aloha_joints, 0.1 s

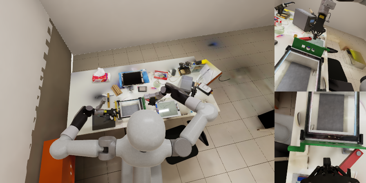R joints 104 41 -118 -89 52 14 56, 409 -72 143, -13 51 -85, 97 24 0, 0. L joints -25 85 50 -101 -69 6 -63, 313 214 164, 8 -92 -38, -89 -24 38, 0. Camera -80 33 1331, 46 1 -89, 0 -100 -1
[-0.429, 1.490, 0.877, -1.758, -1.203, 0.097, -1.099, 0.00, 1.813, 0.711, -2.054, -1.558, 0.903, 0.247, 0.981, 0.00]

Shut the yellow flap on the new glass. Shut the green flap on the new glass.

[-0.523, 1.484, 0.821, -1.756, -0.960, 0.185, -1.121, 0.00, 1.812, 0.711, -2.054, -1.558, 0.903, 0.247, 0.981, 0.00]
